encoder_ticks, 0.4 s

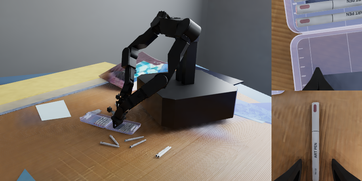R joints -38 28 109 -65 -74 -18 0, 365 -150 18, 45 33 -83, 59 -81 0, 46. L joints 33 -4 -32 26 -5 -30 -20, 483 96 15, 30 -31 -90, -79 -61 -6, 0. Camera 908 1682 881, -32 -88 -34, -94 35 0
1611,2365,3291,1307,1202,1844,2045,46,2420,2002,1684,2338,1994,1709,1817,0

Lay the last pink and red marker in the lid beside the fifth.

1614,2364,3291,1308,1200,1844,2063,0,2421,2005,1685,2325,1995,1710,1804,0
